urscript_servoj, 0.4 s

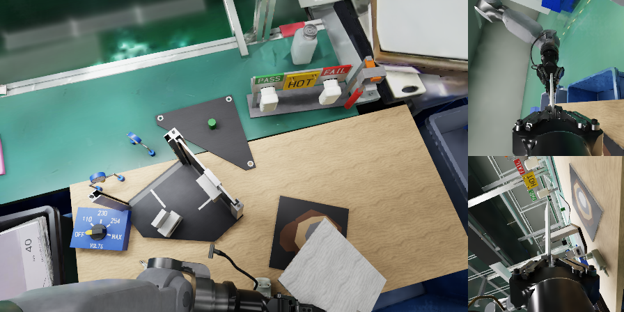R joints -74 -9 -21 124 145 -18 -59, 297 -145 133, 55 83 9, -24 25 -94, 5. L joints 105 69 -37 -133 -4 -14 -53, 288 -65 159, 9 -95 -30, -26 27 -93, 5. Camera 363 114 768, 28 7 -96, 23 -97 0
servoj([-1.2894, -0.1491, -0.3708, 2.1588, 2.5266, -0.3175, -1.0367]) # right
rq_move(240) # right
servoj([1.8307, 1.2100, -0.6480, -2.3291, -0.0716, -0.2427, -0.9243]) # left
rq_move(240) # left

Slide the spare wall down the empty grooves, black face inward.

servoj([-1.2907, -0.1483, -0.3723, 2.1592, 2.5282, -0.3179, -1.0400]) # right
rq_move(169) # right
servoj([1.8308, 1.2100, -0.6482, -2.3291, -0.0721, -0.2474, -0.9243]) # left
rq_move(255) # left
